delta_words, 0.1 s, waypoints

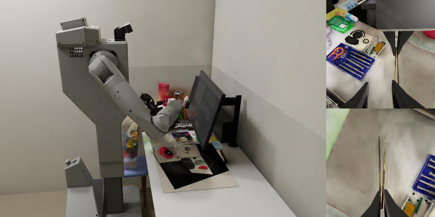R 33 822 1808, -27 94 22, 80 10 59, 5. L -3 781 1901, 56 51 -65, -75 0 -66, 29. Camera 893, 0 34 94, 100 0 0

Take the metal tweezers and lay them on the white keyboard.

R right 7 up 11 near 2 cw 1 close 5 L left 2 down 5 near 5 cw 4
